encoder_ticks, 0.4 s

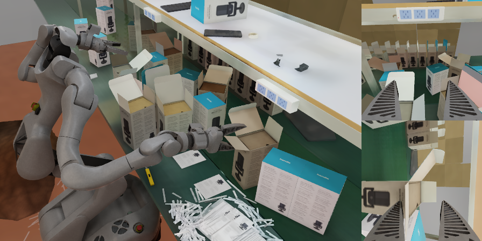R joints -88 -37 44 -127 -34 3 30, 542 -493 275, 97 -2 -25, 24 -2 97, 94. L joints 88 33 -106 -166 -157 69 54, 334 320 408, 93 -1 -37, -2 -100 -3, 119. Base. Camera -162 -1315 1078, 38 73 -56, 89 -46 0
1042,1624,2552,607,1657,2085,2395,94,3051,2428,845,164,267,2829,2667,119,0,0,2048

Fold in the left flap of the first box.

1073,1583,2552,537,1659,1955,2502,120,3051,2428,845,164,267,2829,2667,119,0,0,2048
